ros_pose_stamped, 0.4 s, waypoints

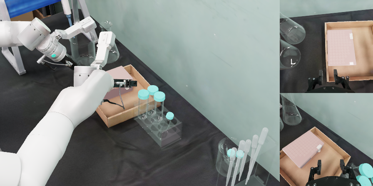R 678 -23 112, 72 32 -61, 55 -80 23, 49. L 621 131 81, 57 -6 -82, -10 -99 0, 29. Camera 80 -895 1035, 44 59 -67, 80 -60 0
right_pose: {position: {x: 0.6782, y: -0.0225, z: 0.1125}, orientation: {x: -0.841, y: -0.314, z: -0.440, w: 0.026}}
right_gripper: {position: 0.0491}
left_pose: {position: {x: 0.6211, y: 0.1311, z: 0.0808}, orientation: {x: 0.952, y: -0.050, z: 0.301, w: 0.014}}
left_gripper: {position: 0.0291}

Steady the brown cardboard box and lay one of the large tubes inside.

right_pose: {position: {x: 0.6682, y: -0.0525, z: 0.1625}, orientation: {x: -0.904, y: -0.123, z: -0.410, w: 0.011}}
right_gripper: {position: 0.0501}
left_pose: {position: {x: 0.6207, y: 0.1339, z: 0.0508}, orientation: {x: 0.952, y: -0.052, z: 0.300, w: 0.011}}
left_gripper: {position: 0.0280}
